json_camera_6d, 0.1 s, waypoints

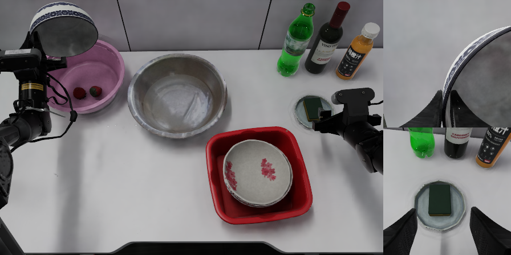R 346 -39 827, 0 -38 92, 99 -10 -4, 57. L -372 -211 800, -15 -93 34, 98 -9 18, 8. Camera 846, -2 -45 -89
{"right": {"position": [0.346, -0.039, 0.827], "rotation": [-0.105, -0.918, -0.382, 0.994, -0.096, -0.044], "gripper": 0.057}, "left": {"position": [-0.372, -0.211, 0.800], "rotation": [0.133, -0.357, -0.925, 0.980, -0.092, 0.177], "gripper": 0.008}}

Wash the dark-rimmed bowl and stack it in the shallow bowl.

{"right": {"position": [0.346, -0.039, 0.827], "rotation": [-0.105, -0.919, -0.380, 0.994, -0.096, -0.044], "gripper": 0.057}, "left": {"position": [-0.296, -0.168, 0.809], "rotation": [-0.122, -0.600, -0.791, 0.993, -0.076, -0.095], "gripper": 0.000}}
